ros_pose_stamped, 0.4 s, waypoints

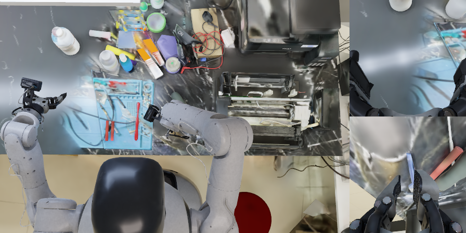R 349 -101 48, -1 0 -100, 92 -38 -1, 18. L 447 404 173, 77 -13 -62, -16 -99 1, 121. Camera 193 -103 1484, 13 0 -99, 4 -100 0
right_pose: {position: {x: 0.3485, y: -0.1010, z: 0.0482}, orientation: {x: -0.832, y: -0.555, z: 0.003, w: 0.003}}
right_gripper: {position: 0.0179}
left_pose: {position: {x: 0.4470, y: 0.4036, z: 0.1730}, orientation: {x: 0.898, y: -0.071, z: 0.432, w: 0.040}}
left_gripper: {position: 0.1206}

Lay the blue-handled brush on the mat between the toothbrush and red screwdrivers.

right_pose: {position: {x: 0.3530, y: -0.1255, z: 0.0374}, orientation: {x: -0.805, y: -0.594, z: -0.001, w: 0.000}}
right_gripper: {position: 0.0177}
left_pose: {position: {x: 0.4470, y: 0.4034, z: 0.1730}, orientation: {x: 0.898, y: -0.071, z: 0.432, w: 0.040}}
